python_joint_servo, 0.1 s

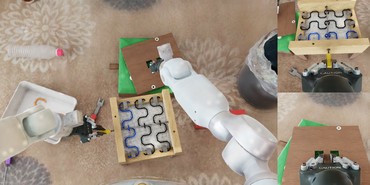R joints -17 86 -32 32 50 -25 6, 661 -34 85, 52 21 -83, 37 -93 0, 20. L joints 23 -33 54 -90 -27 12 26, 348 149 139, 11 -54 -84, -98 -20 0, 13. Camera 106 14 1238, 34 1 -94, 4 -100 0
right.servo_j([-0.300, 1.505, -0.566, 0.551, 0.878, -0.437, 0.105])
right.gripper.move(0.020)
left.servo_j([0.399, -0.581, 0.950, -1.566, -0.463, 0.203, 0.450])
left.gripper.move(0.013)

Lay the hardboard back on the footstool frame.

right.gripper.move(0.000)
left.servo_j([0.397, -0.598, 0.948, -1.566, -0.465, 0.215, 0.445])
left.gripper.move(0.000)
